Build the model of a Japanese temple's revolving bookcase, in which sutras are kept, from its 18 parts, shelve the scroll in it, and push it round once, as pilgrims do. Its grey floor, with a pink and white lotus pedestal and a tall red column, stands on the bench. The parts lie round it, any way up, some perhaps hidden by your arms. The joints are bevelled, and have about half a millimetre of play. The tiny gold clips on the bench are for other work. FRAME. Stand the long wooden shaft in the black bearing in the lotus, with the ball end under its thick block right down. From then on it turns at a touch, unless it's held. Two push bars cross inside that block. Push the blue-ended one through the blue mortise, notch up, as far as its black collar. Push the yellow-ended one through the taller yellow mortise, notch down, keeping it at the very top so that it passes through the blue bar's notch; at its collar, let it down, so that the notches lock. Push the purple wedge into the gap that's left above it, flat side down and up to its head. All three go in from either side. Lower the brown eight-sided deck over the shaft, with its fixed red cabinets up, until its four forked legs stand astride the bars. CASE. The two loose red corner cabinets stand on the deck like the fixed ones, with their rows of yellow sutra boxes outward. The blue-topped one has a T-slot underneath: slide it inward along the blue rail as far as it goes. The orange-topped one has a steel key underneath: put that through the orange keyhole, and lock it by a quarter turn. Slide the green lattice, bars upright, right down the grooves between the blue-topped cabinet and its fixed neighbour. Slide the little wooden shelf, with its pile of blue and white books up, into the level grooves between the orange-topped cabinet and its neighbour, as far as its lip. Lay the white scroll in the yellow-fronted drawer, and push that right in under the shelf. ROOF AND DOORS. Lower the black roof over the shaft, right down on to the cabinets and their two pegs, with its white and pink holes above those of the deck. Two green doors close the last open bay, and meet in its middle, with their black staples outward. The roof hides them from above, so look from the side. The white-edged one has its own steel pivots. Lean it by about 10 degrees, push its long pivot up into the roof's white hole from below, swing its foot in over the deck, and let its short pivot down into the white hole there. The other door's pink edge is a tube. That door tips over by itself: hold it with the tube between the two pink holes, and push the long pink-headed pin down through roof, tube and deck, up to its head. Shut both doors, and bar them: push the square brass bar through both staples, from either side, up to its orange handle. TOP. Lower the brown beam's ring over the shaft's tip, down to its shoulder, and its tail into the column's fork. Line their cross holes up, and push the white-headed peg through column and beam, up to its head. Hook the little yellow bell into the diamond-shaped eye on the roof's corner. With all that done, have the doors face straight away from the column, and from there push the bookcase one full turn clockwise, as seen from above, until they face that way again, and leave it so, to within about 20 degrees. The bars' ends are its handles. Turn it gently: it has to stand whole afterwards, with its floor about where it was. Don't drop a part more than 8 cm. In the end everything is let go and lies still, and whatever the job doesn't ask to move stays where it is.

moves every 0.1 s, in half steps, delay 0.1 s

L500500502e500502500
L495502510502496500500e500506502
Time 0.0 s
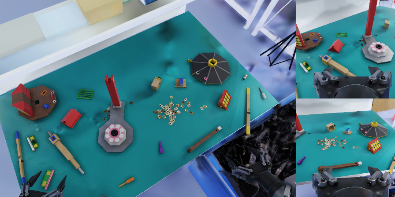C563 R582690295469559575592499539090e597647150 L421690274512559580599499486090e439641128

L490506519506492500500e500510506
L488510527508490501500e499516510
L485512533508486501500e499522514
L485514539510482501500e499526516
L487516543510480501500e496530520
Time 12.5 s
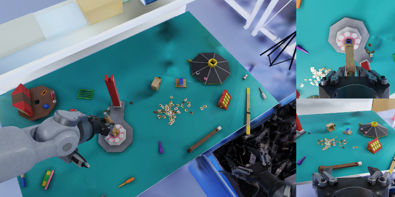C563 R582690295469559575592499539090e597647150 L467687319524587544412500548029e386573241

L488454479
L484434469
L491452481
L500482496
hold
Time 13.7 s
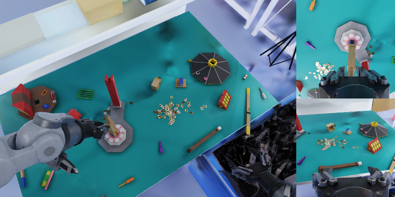C563 R582690295469559575592499539090e597647150 L464677313529586542409510541029e380574227

L494494494486460453500e469554433
L488490497484452447500e470562421
L484484503485448441500e473570412
L473478512483442434500e480576402
L458474519484436428500e488582393
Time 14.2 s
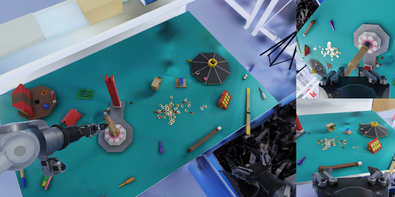C563 R582690295469559575592499539090e597647150 L463674312550573547417556500029e373589209

L438470527486432425500e499586384
L416474525488428423500e512588379
L388482525488422423500e526588374
L370492516488420423500e540590377
L351506504488420423500e554586380
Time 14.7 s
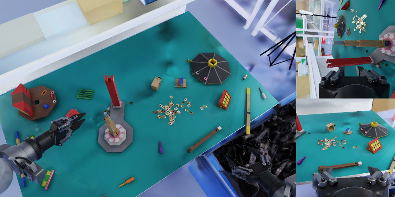C563 R582690295469559575592499539090e597647150 L443667318552543574487590457029e376610180

L337526485490420425500e567580383
L330550464490418427500e579574388
L334572441488420429500e589568395
L348588420487424431500e596560405
L363600403487426435500e599550416
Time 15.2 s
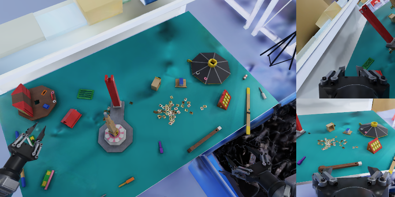C563 R582690295469559575592499539090e597647150 L403677311512528595571565472029e394629153

L386610391489430439500e600542426
L411612385488436445500e599536438
L435610386490444449500e594530447
L456598394492452455500e586522459
L472588403491458463500e575516468
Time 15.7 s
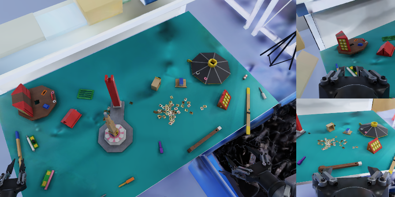C563 R582690295469559575592499539090e597647150 L379702284476541588597519518029e417639136

L484572421494466469500e560512477
L495554441496476478500e543508483
L497534464497486488500e527504490
L499514486498494496500e512502497
L500506494
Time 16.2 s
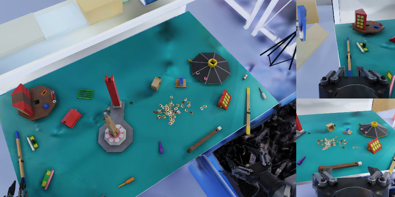C563 R582690295469559575592499539090e597647150 L376716270466550580592500538029e429642131

L500502496
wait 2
L493518513500500500494
L486532529500500500494
L483534535500500500495
L485532533
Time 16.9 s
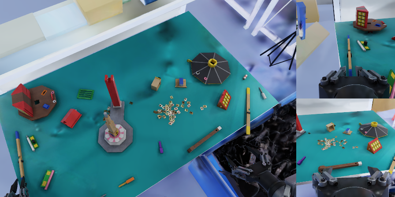C563 R582690295469559575592499539090e597647150 L375720272466550580592500539024e428645134

L490524523
L493518517
L495510510
L495506508
L498502504500500500478
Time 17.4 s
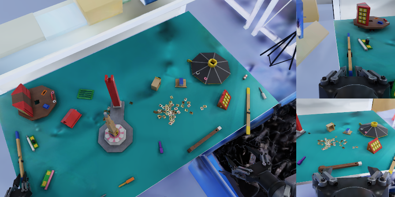C563 R582690295469559575592499539090e597647150 L373724277466550580592500539023e425650138

L498502502500500500478
L500500500500500500487
L500500500500500500494
L500500500500500500494
L500500500500500500493
L500490500
L500480500
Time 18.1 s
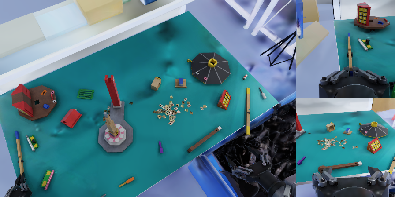C563 R582690295469559575592499539090e597647150 L373724277466550580592500539008e425650138

L498448502
L498422502
L500440504
L502476502
hold
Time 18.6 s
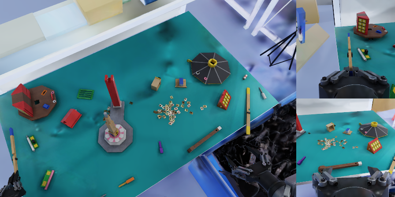C563 R582690295469559575592499539090e597647150 L373713278466550580592500539008e424645136

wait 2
L520494506500510504493e486484497
L579484516501538508493e459448491
L665480517501574508493e427406490
L738492487496596504493e408378501
L772504441492602497493e404374516
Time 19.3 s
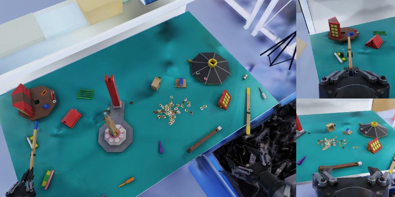C563 R582690295469559575592499539090e597647150 L395710280494548588600504505008e415634135

L752508410493592491493e420394528
L669508417493562491493e448432526
L572506458494526496493e479472512
L517502489498506498493
hold
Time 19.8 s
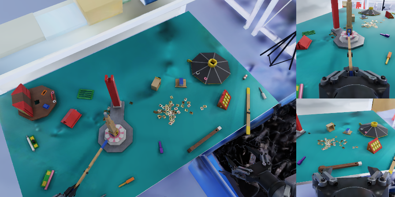C563 R582690295469559575592499539090e597647150 L437710266542550576588499452008e401615139

hold
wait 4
L509498517
L514498529500500502493
L512496525
L513496519
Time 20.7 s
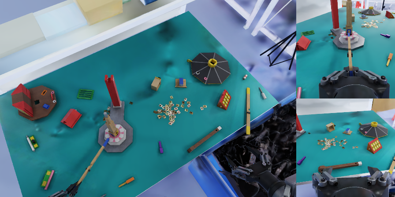C563 R582690295469559575592499539090e597647150 L439711269542551575588499452008e400617141

L511500519
L509498517
L507498513
L505500512
L507498513
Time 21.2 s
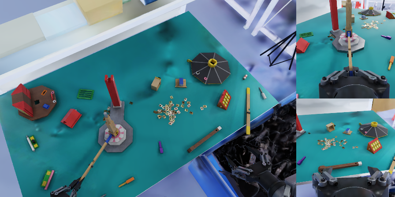C563 R582690295469559575592499539090e597647150 L441711273542551575588499452008e398620143

L505498512
L505498508
L505500508
L505500510
L505500510
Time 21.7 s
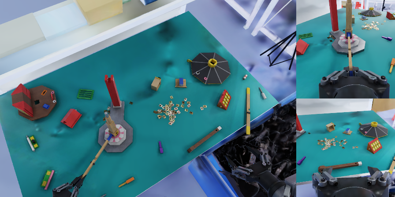C563 R582690295469559575592499539090e597647150 L442710275542551575588499452008e397621144

L502500506
hold
hold
hold
L496498504500502500493
L494498506500504500493
